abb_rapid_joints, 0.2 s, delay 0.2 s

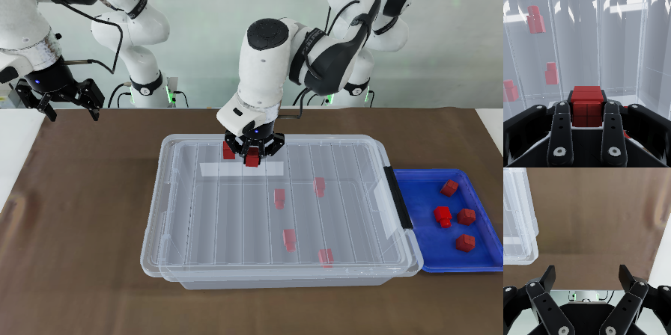R joints 4 -1 -4 -92 -1 87 1, 534 -402 354, -8 -1 -100, 2 -100 1, 88. L joints -29 26 -15 -73 4 100 -36, 558 -14 239, -2 -4 -100, -6 -100 5, 32. Camera 1062 -44 886, -59 4 -80, 2 100 3
T_ROB_R: MoveAbsJ [4.4,-0.7,-4.0,-91.6,-1.2,87.1,0.6], vmax, fine, tool0;
T_ROB_R: g_MoveTo 87.6;
T_ROB_L: MoveAbsJ [-29.1,26.3,-14.8,-72.7,3.6,100.4,-36.3], vmax, fine, tool0;
T_ROB_L: g_MoveTo 31.6;

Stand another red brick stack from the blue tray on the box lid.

T_ROB_L: MoveAbsJ [-32.9,32.9,-13.6,-64.5,7.3,97.6,-41.8], vmax, fine, tool0;
T_ROB_L: g_MoveTo 0.0;
